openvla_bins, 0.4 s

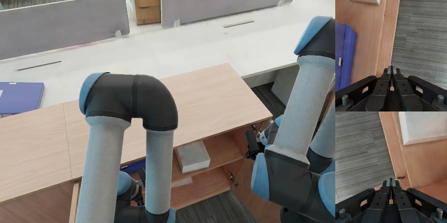R 379 204 1129, -23 56 80, -11 -83 55, 1. L -119 350 1021, 14 44 89, 47 76 -45, 1. Camera 1263, 0 -65 -76

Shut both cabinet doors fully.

135 121 120 126 128 131 0 119 125 116 127 127 124 0
